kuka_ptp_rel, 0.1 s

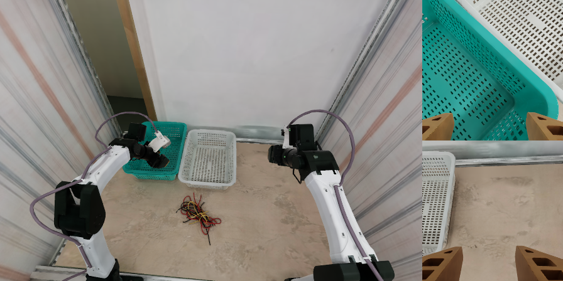R joints 8 86 96 -55 2 8, 402 -261 314, 70 5 -72, 0 -100 -7, 41. L joints -4 105 90 -41 20 34, 467 220 172, 48 -37 -79, -67 -74 -6, 57. Camera -89 -36 880, 69 4 -72, 7 -100 1

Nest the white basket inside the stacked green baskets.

R: GRIP(42.1)
L: PTP_REL {A1 -1.53, A2 0.14, A3 0.44, A4 -0.95, A5 -0.35, A6 1.40}
L: GRIP(57.7)
